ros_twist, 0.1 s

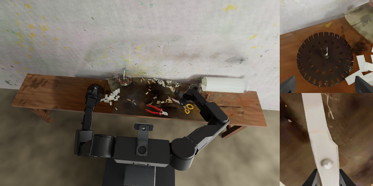R 489 -318 63, 1 5 -100, 82 -57 -2, 25. L 467 409 163, 79 15 -59, -6 -94 -33, 70. Camera -168 5 1327, 50 3 -87, 8 -100 1

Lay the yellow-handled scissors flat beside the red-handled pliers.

right_twist: {linear: {x: -0.081, y: -0.065, z: -0.001}, angular: {x: -0.01, y: 0.01, z: 0.64}}
right_gripper: {position: 0.000}
left_twist: {linear: {x: 0.000, y: 0.000, z: 0.000}, angular: {x: 0.00, y: 0.00, z: 0.00}}
left_gripper: {position: 0.070}
